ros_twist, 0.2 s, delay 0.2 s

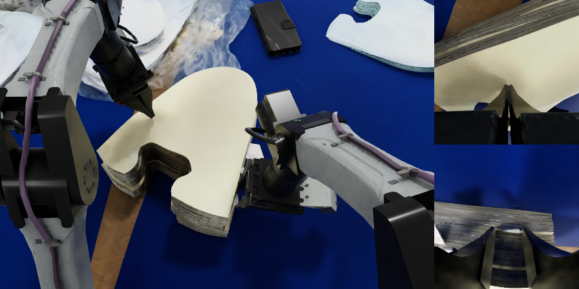R 279 -34 46, 5 19 -98, -100 8 -3, 34. L 423 148 116, 9 -19 -98, 47 -86 21, 0. Camera 1 0 711, 50 3 -86, 1 -100 -2

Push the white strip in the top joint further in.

right_twist: {linear: {x: 0.006, y: 0.002, z: -0.002}, angular: {x: 0.00, y: 0.00, z: 0.00}}
right_gripper: {position: 0.034}
left_twist: {linear: {x: 0.000, y: -0.004, z: -0.006}, angular: {x: 0.11, y: 0.06, z: -0.04}}
left_gripper: {position: 0.000}
